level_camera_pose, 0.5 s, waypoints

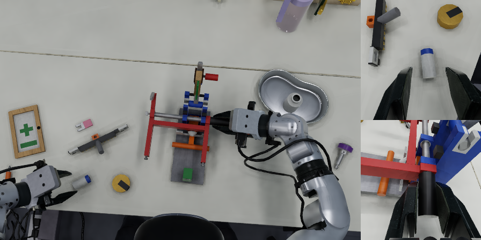R 83 849 254, -86 45 22, 12 -24 96, 18. L -248 885 119, 68 68 29, 39 0 -92, 39. Camera 925, 0 96 29, 100 0 0
R521712313414545522512476596018 L438721280568568529539500408039

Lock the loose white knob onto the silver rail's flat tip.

R521712313414545522512476596016 L437721280567568530540501408040
